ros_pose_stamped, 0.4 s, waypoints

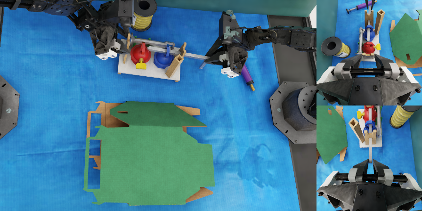R 150 -160 93, 7 52 -85, 99 -16 -1, 10. L 180 87 99, -6 -70 -71, -100 9 0, 40. Camera -249 189 892, 29 -22 -93, -5 -98 21
right_pose: {position: {x: 0.1505, y: -0.1599, z: 0.0926}, orientation: {x: -0.732, y: -0.623, z: -0.206, w: 0.182}}
right_gripper: {position: 0.0097}
left_pose: {position: {x: 0.1797, y: 0.0874, z: 0.0988}, orientation: {x: 0.623, y: -0.684, z: 0.256, w: 0.280}}
left_gripper: {position: 0.0396}

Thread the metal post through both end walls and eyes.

right_pose: {position: {x: 0.1505, y: -0.1601, z: 0.0926}, orientation: {x: -0.732, y: -0.623, z: -0.206, w: 0.182}}
right_gripper: {position: 0.0000}
left_pose: {position: {x: 0.1749, y: 0.0547, z: 0.1036}, orientation: {x: 0.616, y: -0.687, z: 0.263, w: 0.282}}
left_gripper: {position: 0.0000}
